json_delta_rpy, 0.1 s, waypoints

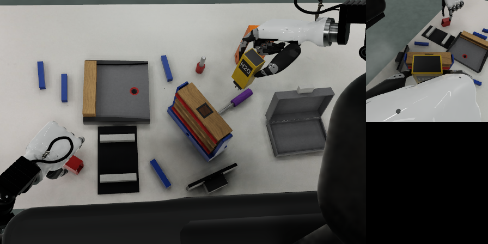R 408 -79 234, -45 61 -65, 81 59 -1, 38, tips -36 115 223, -30 170 204, -40 120 159, -60 125 150, -80 130 142. L 270 298 52, 2 -27 -96, 88 -45 15, 52, tips 36 111 225, 29 178 207, 41 123 159, 61 128 151, 82 134 144. Camera 5 181 879, 39 -16 -91, -6 -99 14

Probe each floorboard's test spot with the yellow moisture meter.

{"right": {"position": {"x": 17.7, "y": -22.3, "z": 8.8}, "rotation": {"roll": 0.5, "pitch": -0.4, "yaw": -0.6}, "grip": 0.00, "thumb": {"thumb_x": 0.0, "thumb_y": -0.1, "thumb_z": 0.0}, "index": {"index_x": 0.0, "index_y": -0.1, "index_z": 0.0}, "little": {"little_x": 0.0, "little_y": 0.0, "little_z": -0.1}}, "left": {"position": {"x": 0.0, "y": -0.1, "z": 0.1}, "rotation": {"roll": -0.2, "pitch": 0.2, "yaw": 0.0}, "grip": 0.62, "thumb": {"thumb_x": 0.0, "thumb_y": 0.5, "thumb_z": -0.1}, "index": {"index_x": 0.1, "index_y": -0.4, "index_z": 0.1}}}
